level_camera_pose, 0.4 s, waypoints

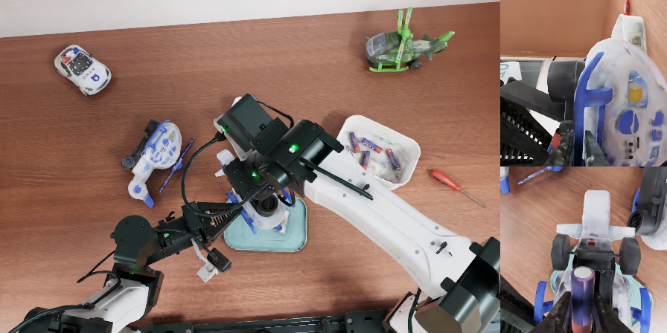R -10 700 224, -30 94 17, 79 14 60, 13. L -27 731 166, 91 6 41, -4 100 -4, 5. Camera 900, 0 95 32, 100 0 0
R497675306470594517579514560013 L493683292591506541496600496005

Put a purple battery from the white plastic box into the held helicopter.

R499674306471593522580511559009 L493683292591506541496600496000
